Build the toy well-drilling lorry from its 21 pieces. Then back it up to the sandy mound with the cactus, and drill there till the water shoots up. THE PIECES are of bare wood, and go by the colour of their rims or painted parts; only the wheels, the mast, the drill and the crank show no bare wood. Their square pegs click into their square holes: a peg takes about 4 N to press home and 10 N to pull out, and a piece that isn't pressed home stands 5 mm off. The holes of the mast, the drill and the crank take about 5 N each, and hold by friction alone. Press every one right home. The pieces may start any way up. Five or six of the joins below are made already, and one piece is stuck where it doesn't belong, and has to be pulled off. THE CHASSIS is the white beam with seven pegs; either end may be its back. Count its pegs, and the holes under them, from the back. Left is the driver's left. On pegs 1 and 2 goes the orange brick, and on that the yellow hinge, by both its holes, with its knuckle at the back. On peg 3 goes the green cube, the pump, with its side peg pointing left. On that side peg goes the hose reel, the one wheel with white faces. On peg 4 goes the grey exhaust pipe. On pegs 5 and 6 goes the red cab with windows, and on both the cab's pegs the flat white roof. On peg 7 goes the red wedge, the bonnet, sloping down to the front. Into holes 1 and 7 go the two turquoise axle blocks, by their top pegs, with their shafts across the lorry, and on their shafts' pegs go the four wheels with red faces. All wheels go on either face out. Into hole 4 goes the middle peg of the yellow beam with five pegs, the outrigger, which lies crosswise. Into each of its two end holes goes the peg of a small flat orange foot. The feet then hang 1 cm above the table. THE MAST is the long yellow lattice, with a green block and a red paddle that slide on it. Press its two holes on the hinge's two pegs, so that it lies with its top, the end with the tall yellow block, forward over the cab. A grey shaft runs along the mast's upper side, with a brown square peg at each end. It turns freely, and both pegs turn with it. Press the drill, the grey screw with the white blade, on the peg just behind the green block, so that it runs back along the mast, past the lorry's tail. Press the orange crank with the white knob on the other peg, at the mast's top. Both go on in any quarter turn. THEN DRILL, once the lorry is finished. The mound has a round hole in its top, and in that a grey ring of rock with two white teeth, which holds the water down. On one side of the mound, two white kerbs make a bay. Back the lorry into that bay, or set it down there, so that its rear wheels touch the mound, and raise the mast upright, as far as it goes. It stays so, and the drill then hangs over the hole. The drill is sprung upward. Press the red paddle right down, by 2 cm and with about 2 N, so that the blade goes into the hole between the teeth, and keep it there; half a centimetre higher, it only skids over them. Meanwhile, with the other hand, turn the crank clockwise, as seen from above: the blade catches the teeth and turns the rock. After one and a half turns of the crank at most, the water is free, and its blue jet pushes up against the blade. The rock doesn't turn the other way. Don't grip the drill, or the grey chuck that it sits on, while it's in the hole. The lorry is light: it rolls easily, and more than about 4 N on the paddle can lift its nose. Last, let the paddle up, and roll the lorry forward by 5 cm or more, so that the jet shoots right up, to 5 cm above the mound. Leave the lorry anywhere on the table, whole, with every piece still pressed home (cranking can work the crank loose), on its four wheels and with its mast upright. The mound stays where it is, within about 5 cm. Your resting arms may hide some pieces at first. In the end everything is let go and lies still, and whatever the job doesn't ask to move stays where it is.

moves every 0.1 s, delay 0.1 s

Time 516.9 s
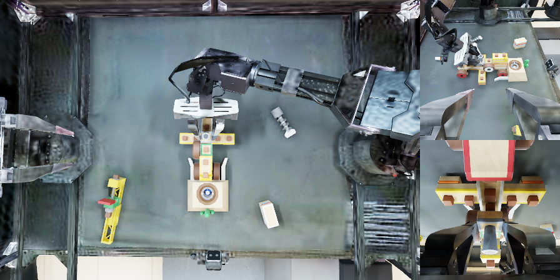C588 R492654258498580441400500503030 L435599250580560497504500600043

L506508500501500503500
L506508500501500503500
L506509499501501504500
L506508499501501503500
L506508499500500503500
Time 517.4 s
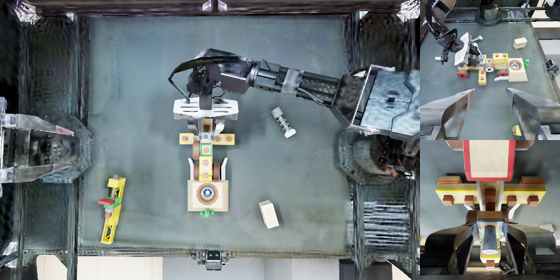C588 R492654258498580441400499503030 L435599250580560497504500600043

L506508500500500503500
L506508500501501504500
R501501500 L506508500501501504500
R501501499501500499490 L506508501501500503500
L506508500501500503500
R502501500 L506508499500500503500
L506508499500500504500
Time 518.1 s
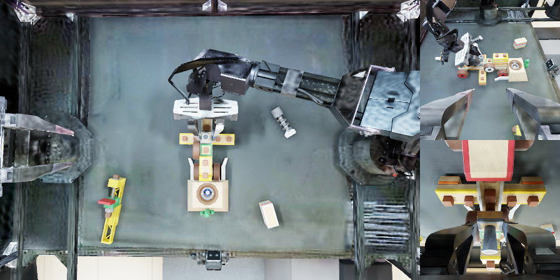C588 R492654257498581441400500504030 L435599250580560497504500600043

R501501501 L506508499501500503500
R501502500 L506508499501501503500
R500503501 L506508498501501503500
R500501501 L506508500500500504500
R500502501 L506508500500500504500
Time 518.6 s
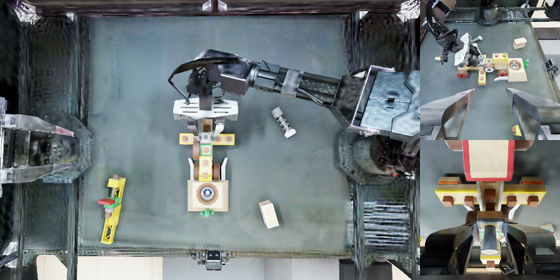C588 R492654257498581441400500504030 L435599250580560497504500600043

R501503501 L506508500501501503500
L506509500501501504500
L506508500501500503500
L506508500500500503500
L506509500501500504500
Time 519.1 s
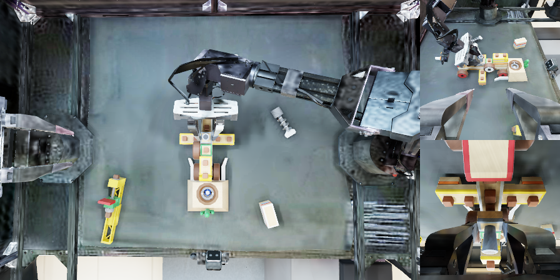C588 R492654257498581441400500504030 L435599250580560497504500600043

L506509500501500504500
L506509500501501504500
L506508499501501503500
L506508499501500503500
L506508500500500503500
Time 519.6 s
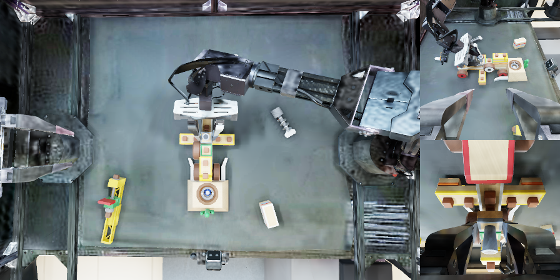C588 R492655258498581441400500503030 L435599250580560497503500600043

L506508498500501503500
L506508500501500504500
L506509500501500504500
L506508500501501503500
L506508499501501503500
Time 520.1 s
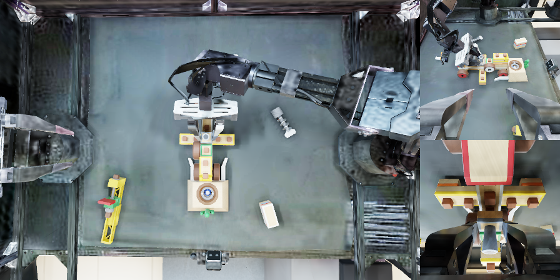C588 R492655258498581441400501503030 L435599250580560497504500600043

L506509500501500504500
L506508500501500504500
L506508499500501504500
L506508499500501503500
L506508500500500503500
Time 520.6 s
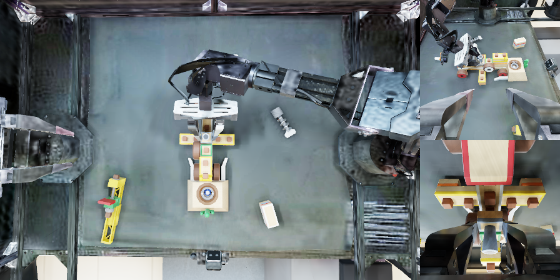C588 R492655258498581441400501503030 L435599250580560497504500600043

L506508500501500503500
L506508500501500504500
L506508499500500504500
L506508499501501503500
L506508499501501503500
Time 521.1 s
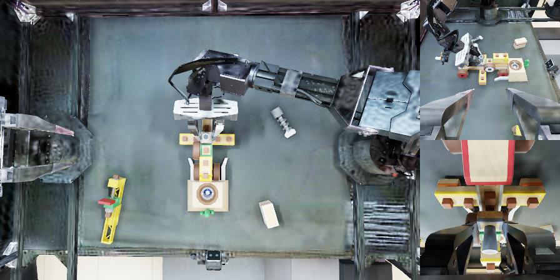C588 R492655258498581441400501503030 L435599250580560497503500600043

R499500499 L506508499501500503500
R500502498 L506508499501500503500
R500502499 L506508499501501503500
R499504500 L506509499500501504500
R500505499 L506509500500500504500
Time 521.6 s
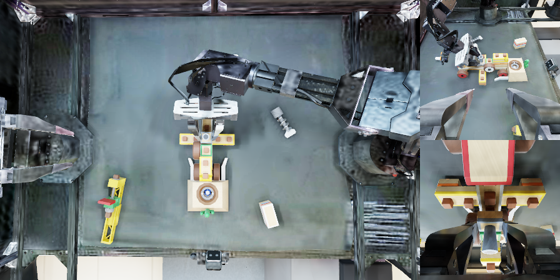C588 R492655258498581441400501504030 L435599250580560497504500600043

R500507500 L506508501501500503500
R500508500 L506508500501501503500
R501509501 L506508499501501503500
R502510501501499498490 L506508501501500504500
R502510502 L506509500500500504500
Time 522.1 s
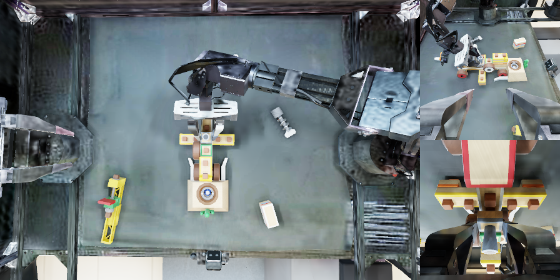C588 R492655258498581441400500503030 L435599250580560497504500600043

R502510502 L506509500500500504500
R502510502 L506508500501500503500
R502510502 L506508500501500503500
R502510502 L506508500501500503500
R502509502 L506508499501501503500
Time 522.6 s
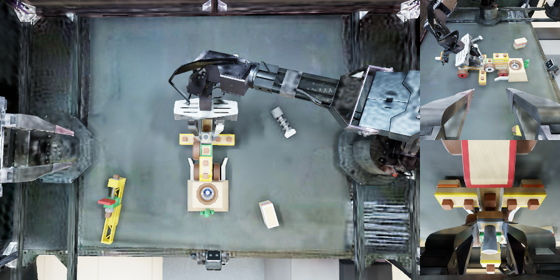C588 R492655257498581441400500503030 L435599250580560497503500600043

R502510502 L506508499501501503500
R502510502 L506508499500501504500
R502509502 L506508499500501504500
R501509502 L506509500501500504500
R502510501 L506508500501500503500
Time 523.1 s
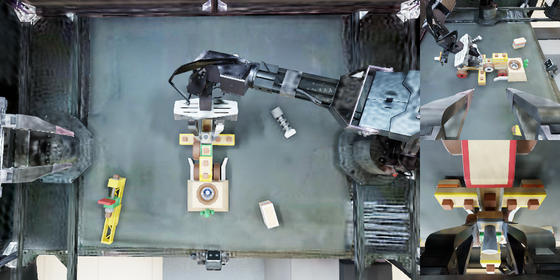C588 R492655257498581441400500503030 L435599250580560497504500600043

R502509501 L506508499501501503500
R502510502 L506508499500500503500
R502510502 L506508500501500503500
R501509501 L506508500501500504500
R502509502 L506508499501501503500
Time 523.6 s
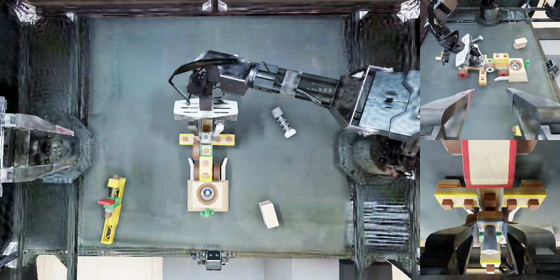C588 R492655257498581441400500503030 L435599250580560497503500600043

R501509502 L505509499500501504500
R501509502 L506508499500501504500
R502509502 L506509500500500504500
R502510502 L506509500501500504500
R501509501 L506507500501500503500
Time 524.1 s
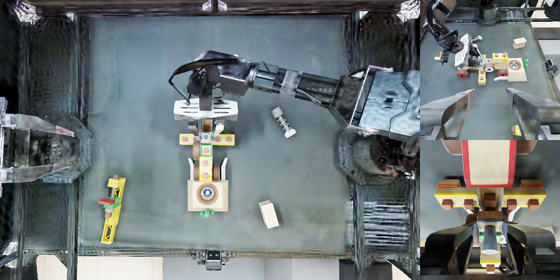C588 R492655257498581441400500503030 L435599250580560497504500600043

R501509501 L506508499501500503500
R502510502 L506508499500501503500
R502509502 L506508499501501503500
R502510502 L506508501501500503500
R502509502 L506508500501500503500
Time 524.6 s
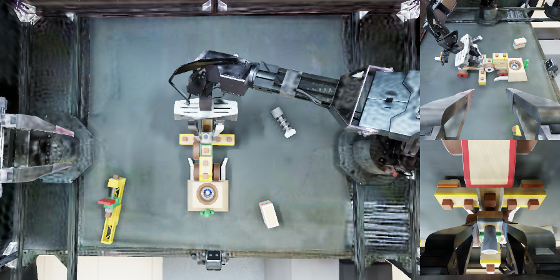C588 R492655257498581441400500503030 L435599250580560497504500600043

R502510502 L506509499500501504500
R502509502 L506508498500501504500
R501509501 L506509500501500504500
R502509501 L506509501501500504500
R502509502 L506509499501500504500
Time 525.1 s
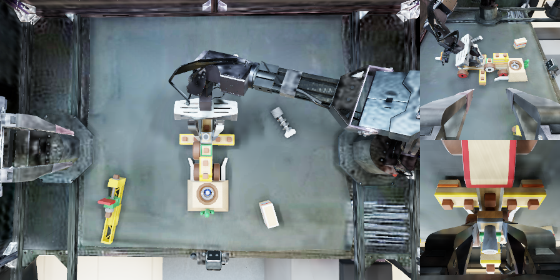C588 R492655257498581441400500503030 L435599250580560497504500600043

R502510502 L506508500500500503500
R502509502 L506508499500501503500
R502510501 L506509500501501504500
R502509502 L506508500501500503500
R502509502 L506508500501500503500
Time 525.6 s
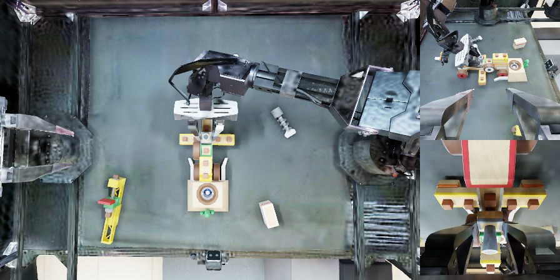C588 R492655257498581441400500503030 L435599250580560497504500600043

R502510502 L506509499501501504500
R502510501 L506509499500501504500
R502509501 L506508499500500504500
R502509502 L506508501501500504500
R501510502 L506508500501500503500
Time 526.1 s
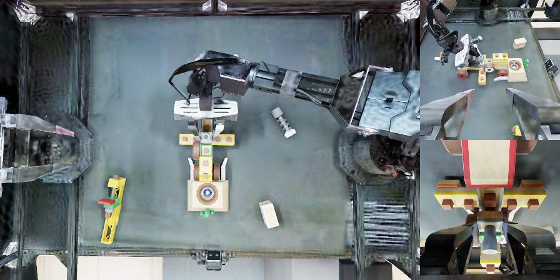C588 R492655257498581441400500503030 L435599250580560497504500600043

R502510502 L506509499501501504500
R502510502 L506508499501501503500
R502509502 L506509499500501504500
R502509502 L506509499501500504500
R502509501 L506509500501500504500
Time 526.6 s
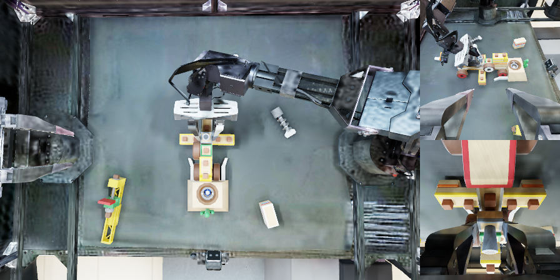C588 R492655258498581441400500503030 L435599250580560497504500600043

R502510501 L506508499501501503500
R502510502 L506509500501501504500
R502509502 L506508500501500503500
R502509502 L506508501501500503500
R502510502 L506508499500500503500
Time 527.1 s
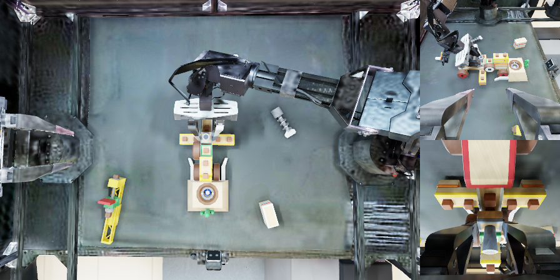C588 R492655258498581441400500503030 L435599250580560497504500600043

R502509501 L506508499500500504500
R502509502 L506508499501501503500
R501509501 L506508499501501503500
R500498502499500499490 L506508499501501503500
R499489501497500499490 L506509499500501504500
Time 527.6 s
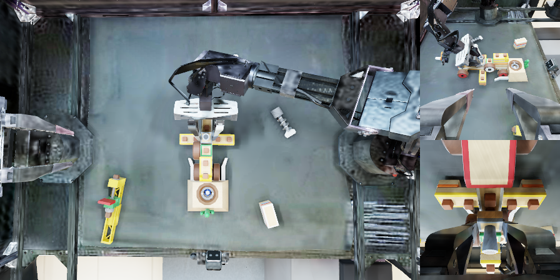C588 R492655258498581441400500503030 L435599250580560497503500600043

R499490500 L506509499500501504500
R497491502 L506509501501500504500
R497496499 L506509501501500504500
R498499497 L506508500501500503500
R498499497 L506508500501500503500
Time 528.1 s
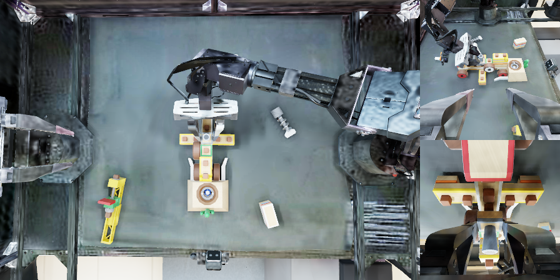C588 R492654257500580440400501502030 L435599250580560497504500600043

R500498497 L506508499501500504500
R500498498 L506508499500501504500
R500498497 L505509499501501504500
R500498498 L506508500501500503500
R500499498 L506509500501500504500
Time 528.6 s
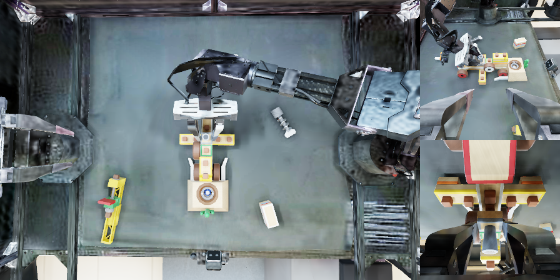C588 R492654257499580440400501503030 L435599250580560497504500600043

R500498498 L506508499501501503500
R499498498 L506508499500501503500
R500498498 L506508499500500503500
R499498497 L506508501500500503500
R500498498 L506508500501500503500
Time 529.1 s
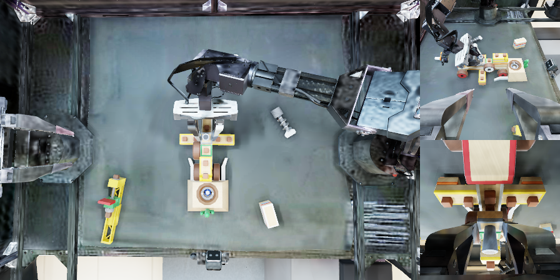C588 R492655257499580440400501503030 L435599250580560497504500600043

R500498497 L506508500501500503500
R500498497 L506509500501500504500
R500498498 L506508499501501503500
R500498498 L506508499500501503500
R499499498 L506508499500501504500
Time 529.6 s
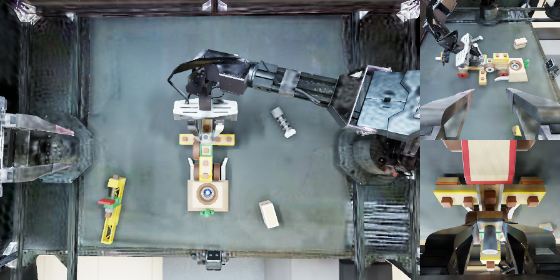C588 R492655257499580440400501503030 L435599250580560497504500600043

R499498499 L506508500500500504500
R500498499 L506509500501500504500
R500498499 L506508500501500503500
R500498499 L506508499501501503500
R499498499 L506508499501501504500
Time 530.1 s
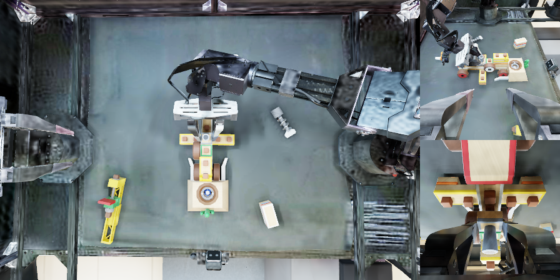C588 R492655257499580440400501503030 L435599250580560497504500600043

R500498499 L506508500501500503500
L506509499500500504500
R500498498 L506508499500501503500
R500498499 L506509498500501504500
L506508500501500503500
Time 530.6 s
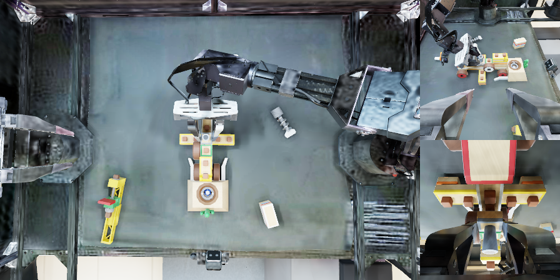C588 R492655257499580440400501503030 L435599250580560497504500600043

R500499498 L506509500501500504500
L506508499501501503500
L506508500501500503500
R500498499 L506508500501500503500
R500499498 L506508499501501504500
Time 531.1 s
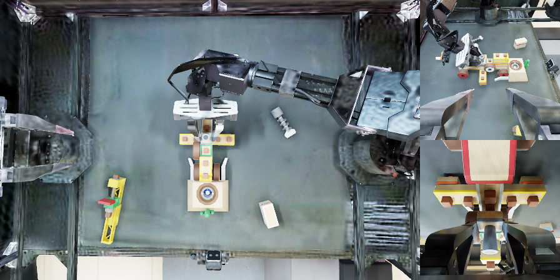C588 R492655257499580439400501503030 L435599250580560497503500600043

L506508499500501504500
R499498499 L506508499500501503500
R499498499 L506508500501500503500
R499498499 L506508500501500503500
R500498499 L506508499501500503500
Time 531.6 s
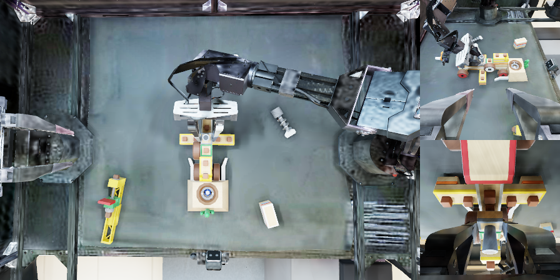C588 R492655257499579439400501503030 L435599250580560497504500600043

L506508499501501503500
L506508499501501503500
R499498499 L506507499500501503500
R500498499 L506508500500500504500
L506508501501500503500
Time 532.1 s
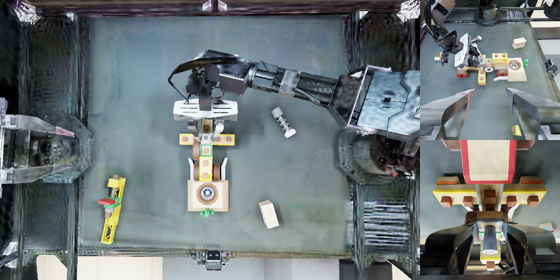C588 R492655257499579439400501503030 L435599249580560497504500600043

L506508500501500503500
L506509500501500504500
L506508499501500503500
R499498499 L506508499500501503500
R499499499 L506508499500501503500
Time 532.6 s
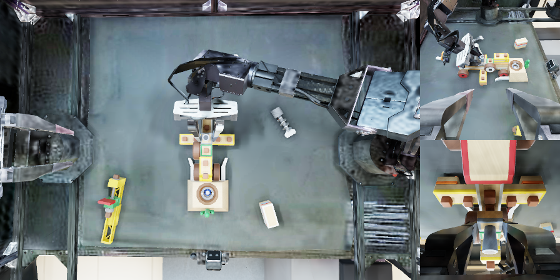C588 R492655257499579439400501503030 L435599250580560497504500600043

R500498499 L506508500500500503500
L506509500501500504500
L505508499501501504500
L506508499501501504500
L506509499500500504500
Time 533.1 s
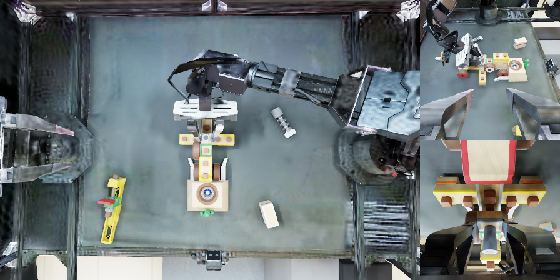C588 R492655257499579439400501503030 L435599250580560497504500600043

L506508499501501503500
L506507500501500503500
R501499498 L506509499501501504500
R501499498 L506508499500501503500
R500499498 L506508498500501503500
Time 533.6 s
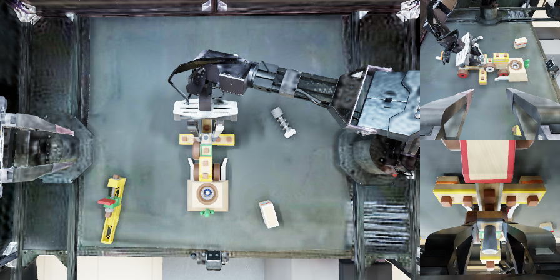C588 R492654257499580439400501503030 L435599250580560497504500600043

L506508500501500503500
R500500499 L506508500501500503500
R499500500 L506508499501500504500
L506508499500500503500
L505509498500501504500
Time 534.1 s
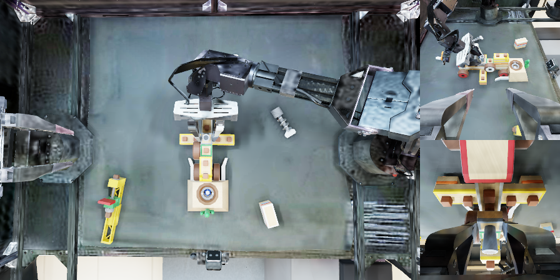C588 R492654257499580440400501503030 L435599250580560498503500600043

L505509499501501504500
L506508500501501503500
L506507500501500503500
L506508501501500503500
L506508500500500503500
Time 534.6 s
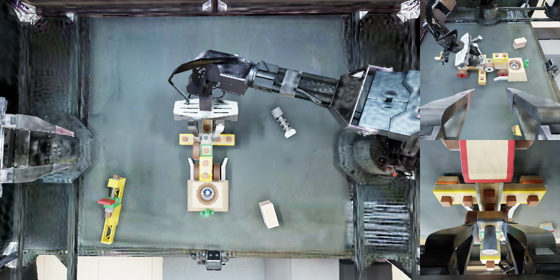C588 R492654257499580440400501503030 L435599250580560497504500600043

L506509499500500504500
L506508500501500503500
L506509500501500504500
L506508499501501504500
R500502499 L506508499500501503500
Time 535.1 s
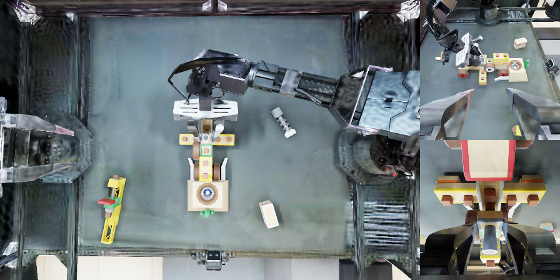C588 R492654257499580440400501503030 L435599250580560497503500600043

L506508499501501503500
L506508501501500504500
L506508500501500503500
L506508500500500503500
L506508499500500503500
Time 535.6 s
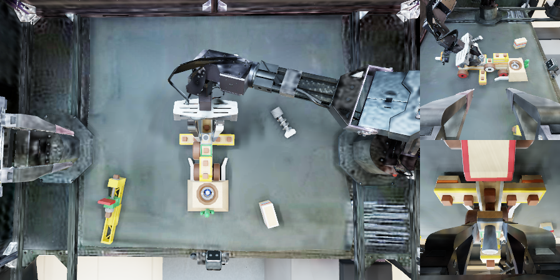C588 R492654257499580440400501503030 L435599250580560497504500600043

L506508500501500503500
L506509499501501504500
L506509499501501504500
L506509499500501504500
L506508500500500503500
